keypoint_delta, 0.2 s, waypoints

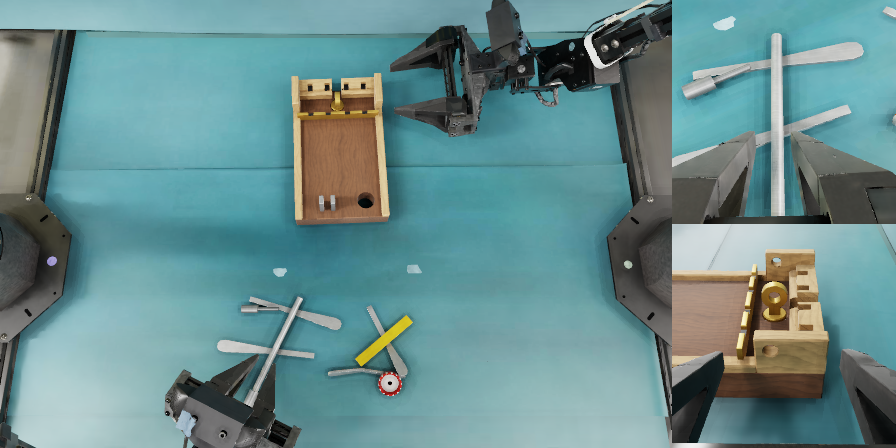R 91 628 388, -99 14 -5, -5 0 100, 60. L -94 645 4, 35 57 74, 91 1 -42, 18. Camera 685, 0 96 28, 100 0 0

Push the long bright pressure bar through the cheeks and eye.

R483503502500502506501502497 L500518500497499502505499498
